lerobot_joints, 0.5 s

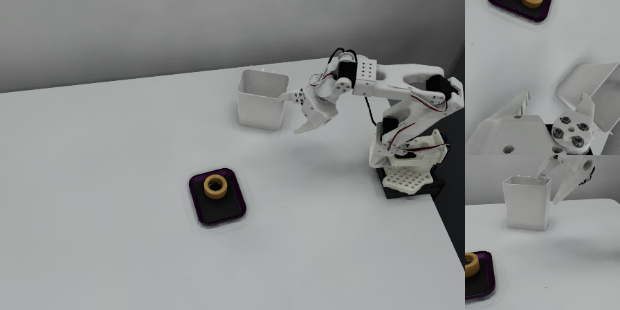R joints 19 -35 36 64 -41, 179 -69 106, 37 -13 -92, 40 -87 29, 56. Camera 363 459 810, -8 -56 -83, -99 14 0
{"j1.pos": 19.1, "j2.pos": -34.8, "j3.pos": 35.7, "j4.pos": 64.3, "j5.pos": -41.2, "grip.pos": 49}

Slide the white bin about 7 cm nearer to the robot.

{"j1.pos": 24.6, "j2.pos": -14.0, "j3.pos": 7.8, "j4.pos": 75.1, "j5.pos": -56.9, "grip.pos": 29}
